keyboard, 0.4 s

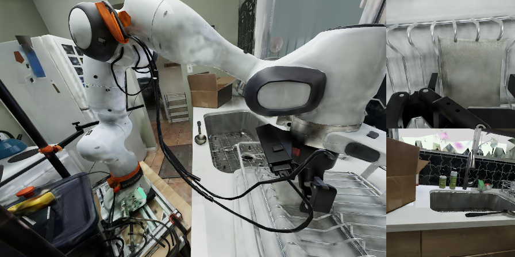R 228 323 214, 0 100 0, 28 0 96, 88. Camera 627, -5 43 90, 99 13 0

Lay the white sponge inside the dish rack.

> r28 x1
